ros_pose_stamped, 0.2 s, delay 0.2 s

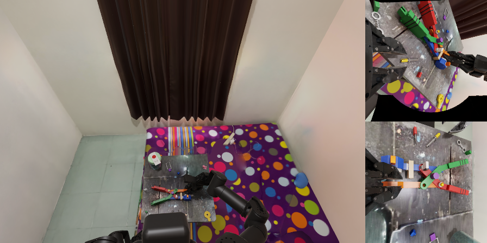R 437 -102 38, -3 50 -87, 100 5 0, 16. L 247 40 39, 60 -57 -56, -69 -73 0, 30. Camera -40 -46 1335, 65 -2 -76, 0 -100 2
right_pose: {position: {x: 0.4367, y: -0.1022, z: 0.0385}, orientation: {x: -0.667, y: -0.699, z: -0.177, w: 0.188}}
right_gripper: {position: 0.0161}
left_pose: {position: {x: 0.2469, y: 0.0401, z: 0.0394}, orientation: {x: 0.821, y: -0.325, z: 0.435, w: 0.174}}
left_gripper: {position: 0.0301}

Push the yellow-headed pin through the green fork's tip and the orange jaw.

right_pose: {position: {x: 0.4366, y: -0.1020, z: 0.0384}, orientation: {x: -0.666, y: -0.700, z: -0.177, w: 0.187}}
right_gripper: {position: 0.0000}
left_pose: {position: {x: 0.2645, y: 0.0244, z: 0.0216}, orientation: {x: 0.821, y: -0.326, z: 0.436, w: 0.173}}
left_gripper: {position: 0.0305}
